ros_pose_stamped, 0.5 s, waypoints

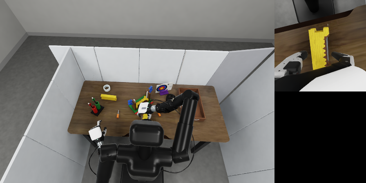R 329 -12 140, -17 1 -99, 27 96 -3, 56, tips -5 101 187, -5 177 181, -14 122 115, -33 124 111, -52 127 109. L 264 321 132, 85 -16 -50, 52 43 74, 57, tips 10 102 184, 8 179 179, 17 124 115, 36 124 110, 55 128 108. Camera -186 30 1253, 57 1 -82, 1 -100 -1
right_pose: {position: {x: 0.3292, y: -0.0121, z: 0.1404}, orientation: {x: -0.135, y: -0.987, z: 0.004, w: 0.084}}
right_gripper: {position: 0.0564}
right_thumb: {thumb_x: -0.0055, thumb_y: 0.1011, thumb_z: 0.1868}
right_index: {index_x: -0.0047, index_y: 0.1766, index_z: 0.1811}
right_middle: {middle_x: -0.0141, middle_y: 0.1221, middle_z: 0.1146}
right_ring: {ring_x: -0.0333, ring_y: 0.1242, ring_z: 0.1113}
right_little: {little_x: -0.0521, little_y: 0.1272, little_z: 0.1087}
left_pose: {position: {x: 0.2638, y: 0.3212, z: 0.1319}, orientation: {x: 0.494, y: 0.712, z: 0.204, w: 0.455}}
left_gripper: {position: 0.0571}
left_thumb: {thumb_x: 0.0095, thumb_y: 0.1023, thumb_z: 0.1843}
left_index: {index_x: 0.0078, index_y: 0.1786, index_z: 0.1790}
left_middle: {middle_x: 0.0172, middle_y: 0.1238, middle_z: 0.1145}
left_ring: {ring_x: 0.0356, ring_y: 0.1239, ring_z: 0.1101}
left_little: {little_x: 0.0550, little_y: 0.1276, little_z: 0.1079}

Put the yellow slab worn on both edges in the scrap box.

right_pose: {position: {x: 0.4361, y: 0.0208, z: 0.2020}, orientation: {x: -0.349, y: -0.935, z: 0.004, w: 0.066}}
right_gripper: {position: 0.0562}
right_thumb: {thumb_x: -0.0055, thumb_y: 0.1012, thumb_z: 0.1868}
right_index: {index_x: -0.0047, index_y: 0.1758, index_z: 0.1810}
left_pose: {position: {x: 0.2638, y: 0.3213, z: 0.1320}, orientation: {x: 0.494, y: 0.712, z: 0.204, w: 0.455}}
left_gripper: {position: 0.0644}
left_thumb: {thumb_x: 0.0095, thumb_y: 0.1030, thumb_z: 0.1842}
left_index: {index_x: 0.0078, index_y: 0.1780, index_z: 0.1789}
